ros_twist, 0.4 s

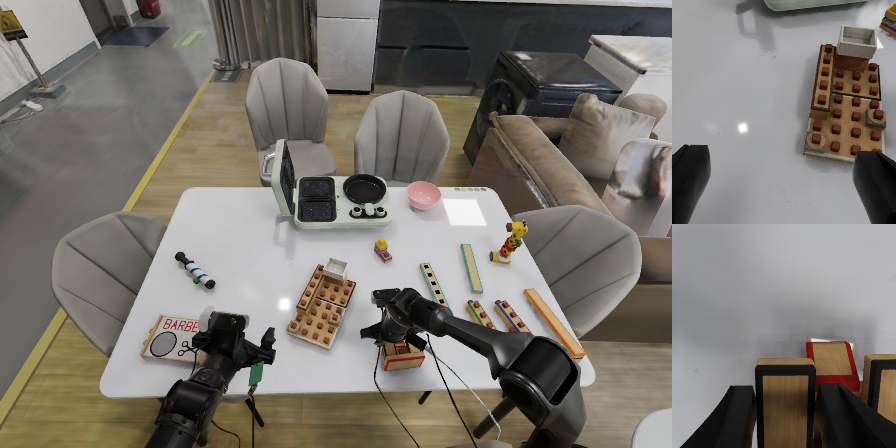R 288 -86 59, 11 1 -99, 8 -100 0, 31. L 240 236 226, 80 -16 -57, -21 -98 -3, 75. Camera -74 79 875, 69 -4 -73, -3 -100 2

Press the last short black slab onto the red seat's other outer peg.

right_twist: {linear: {x: 0.002, y: 0.002, z: 0.001}, angular: {x: 0.00, y: 0.00, z: 0.00}}
right_gripper: {position: 0.018}
left_twist: {linear: {x: 0.000, y: 0.000, z: 0.000}, angular: {x: 0.00, y: 0.00, z: 0.00}}
left_gripper: {position: 0.075}
